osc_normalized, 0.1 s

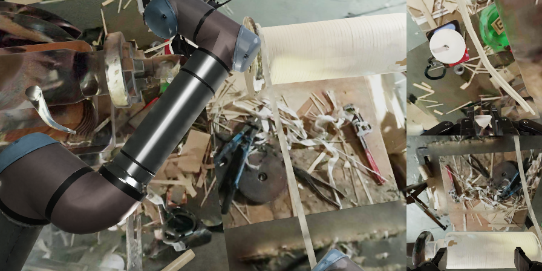R 372 -463 442, 50 -1 -87, 2 100 0, 88. L 768 40 237, 23 42 -88, -91 42 -4, 23. Camera 123 -5 1153, 34 -4 -94, -11 -99 0

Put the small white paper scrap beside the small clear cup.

[0.000, 0.000, 0.000, 0.000, 0.000, 0.000, -1.00, 0.067, 0.044, -0.146, -0.002, 0.013, -0.008, 1.00]
